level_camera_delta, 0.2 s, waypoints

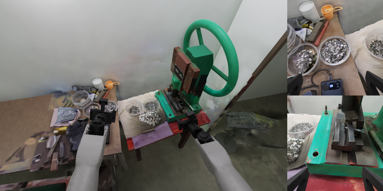R 250 807 469, -31 38 87, 93 -5 36, 75. L -229 707 451, -9 59 81, 98 18 -2, 90. Base. Camera 914, 0 78 63, 100 0 0

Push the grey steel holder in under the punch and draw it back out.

R500513523502508505501 L500500500500500500499
